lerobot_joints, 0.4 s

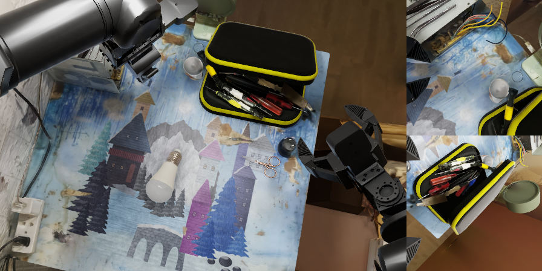R joints 0 -36 19 -137 -7 64 17, 456 -151 174, 69 37 -63, 64 -72 28, 92. L joints -102 22 -121 -68 101 66 4, 533 210 136, 11 11 -99, -67 -72 -15, 19. Camera 190 35 1000, 25 3 -97, 12 -99 0
{"right_j1.pos": -0.4, "right_j2.pos": -35.6, "right_j3.pos": 18.6, "right_j4.pos": -136.7, "right_j5.pos": -6.5, "right_j6.pos": 63.7, "right_j7.pos": 17.1, "right_grip.pos": 97, "left_j1.pos": -101.6, "left_j2.pos": 22.3, "left_j3.pos": -121.4, "left_j4.pos": -68.3, "left_j5.pos": 101.4, "left_j6.pos": 66.5, "left_j7.pos": 3.8, "left_grip.pos": 20}

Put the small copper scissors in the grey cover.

{"right_j1.pos": -24.4, "right_j2.pos": -41.2, "right_j3.pos": 44.0, "right_j4.pos": -131.4, "right_j5.pos": -4.0, "right_j6.pos": 74.5, "right_j7.pos": 29.5, "right_grip.pos": 83, "left_j1.pos": -100.1, "left_j2.pos": 22.0, "left_j3.pos": -117.7, "left_j4.pos": -72.4, "left_j5.pos": 98.2, "left_j6.pos": 67.9, "left_j7.pos": 3.8, "left_grip.pos": 26}
